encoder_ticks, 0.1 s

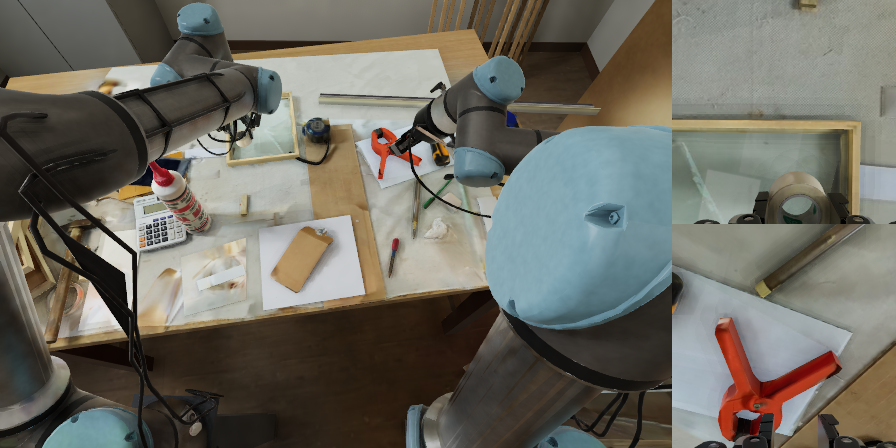R joints 84 -69 113 -150 -66 -48, 624 -129 104, 31 38 -87, -72 69 5, 32. L joints 75 -55 86 -122 -90 -25, 691 267 53, 0 0 -100, -18 98 0, 42. Camera 65 -13 766, 46 3 -89, 4 -100 -2
3001,1258,3330,339,1300,1505,32,2907,1426,3030,662,1023,1767,42

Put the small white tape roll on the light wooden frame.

3001,1258,3330,339,1300,1505,32,2909,1425,3030,663,1023,1769,2
